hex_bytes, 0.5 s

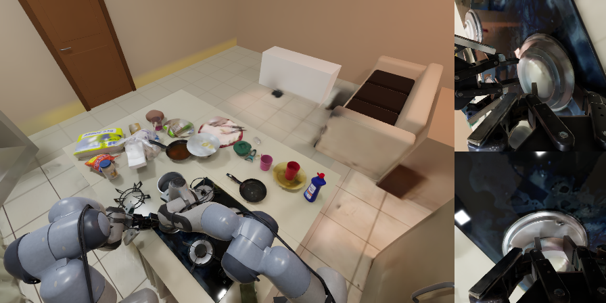R -281 1098 491, -17 98 -6, 31 0 -95, 35. L -373 1099 468, 73 64 23, -61 77 -19, 50. Camera 1139, 0 73 68, 100 0 0

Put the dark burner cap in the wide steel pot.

8757FF7B28067FB8039A27F86D37B38008008006D7
